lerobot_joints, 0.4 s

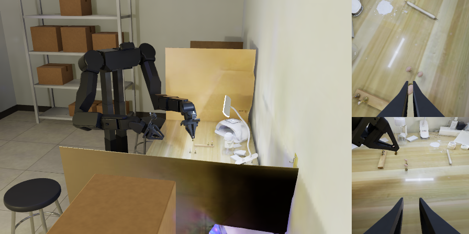R joints -25 24 33 -85 -34 8 30, 537 -90 90, 72 55 -42, 61 -79 -1, 23. L joints 42 11 2 56 -7 -23 -61, 641 48 87, 56 -26 -79, -46 -89 -3, 6. Camera 1806 -1099 797, -71 62 -34, 66 75 0
{"right_j1.pos": -24.9, "right_j2.pos": 23.7, "right_j3.pos": 33.4, "right_j4.pos": -85.4, "right_j5.pos": -33.6, "right_j6.pos": 8.3, "right_j7.pos": 30.1, "right_grip.pos": 23, "left_j1.pos": 42.2, "left_j2.pos": 10.6, "left_j3.pos": 1.8, "left_j4.pos": 56.2, "left_j5.pos": -6.9, "left_j6.pos": -23.4, "left_j7.pos": -60.7, "left_grip.pos": 6}

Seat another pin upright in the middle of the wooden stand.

{"right_j1.pos": -24.9, "right_j2.pos": 23.7, "right_j3.pos": 33.4, "right_j4.pos": -85.4, "right_j5.pos": -33.6, "right_j6.pos": 8.3, "right_j7.pos": 30.1, "right_grip.pos": 24, "left_j1.pos": 43.5, "left_j2.pos": 9.7, "left_j3.pos": 21.2, "left_j4.pos": 55.9, "left_j5.pos": -17.7, "left_j6.pos": -33.6, "left_j7.pos": -58.3, "left_grip.pos": 0}
